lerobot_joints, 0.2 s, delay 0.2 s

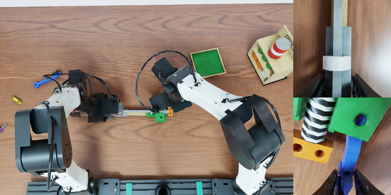R joints 38 113 76 -49 6 -76, 311 -48 44, 12 -6 -99, 92 38 9, 19. L joints 5 104 49 -37 30 97, 275 195 18, 4 -49 -87, -100 0 -5, 26. Camera 22 31 905, 33 3 -94, 0 -100 -4
{"right_j1.pos": 37.6, "right_j2.pos": 112.7, "right_j3.pos": 75.7, "right_j4.pos": -48.7, "right_j5.pos": 6.3, "right_j6.pos": -76.2, "right_grip.pos": 21, "left_j1.pos": 4.6, "left_j2.pos": 103.6, "left_j3.pos": 48.8, "left_j4.pos": -36.8, "left_j5.pos": 30.3, "left_j6.pos": 96.9, "left_grip.pos": 28}

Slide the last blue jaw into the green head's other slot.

{"right_j1.pos": 37.7, "right_j2.pos": 112.7, "right_j3.pos": 77.8, "right_j4.pos": -50.1, "right_j5.pos": 6.3, "right_j6.pos": -76.2, "right_grip.pos": 41, "left_j1.pos": 5.5, "left_j2.pos": 101.6, "left_j3.pos": 50.5, "left_j4.pos": -38.5, "left_j5.pos": 30.0, "left_j6.pos": 97.3, "left_grip.pos": 46}
